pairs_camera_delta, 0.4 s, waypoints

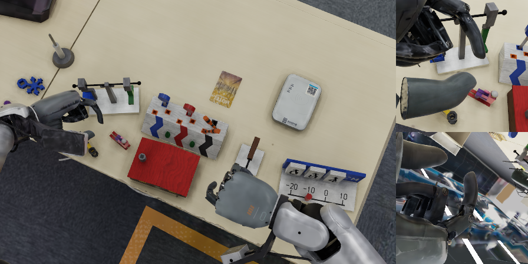R 53 100 998, -4 -45 89, -100 1 -4, 24, tips -46 149 34, -12 174 84, -19 121 31, -40 123 35, -59 115 34. L -218 -9 1131, 59 53 61, -51 83 -23, 25, tips 44 -120 86, 40 -151 119, 16 -111 61, -1 -116 67, -23 -112 66. Camera 1228, 0 -28 -96

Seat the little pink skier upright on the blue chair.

R: position x=+0 y=+0 z=+0 grip=+2 thumb thumb_x=+0 thumb_y=+0 thumb_z=+0 index index_x=+0 index_y=-1 index_z=+0 ring ring_x=+0 ring_y=+0 ring_z=+0 | L: position x=+23 y=+27 z=+37 rotation rx=+0.3 ry=+0.5 rz=+9.2 grip=+6 thumb thumb_x=+0 thumb_y=+0 thumb_z=+0 index index_x=+0 index_y=+0 index_z=+0
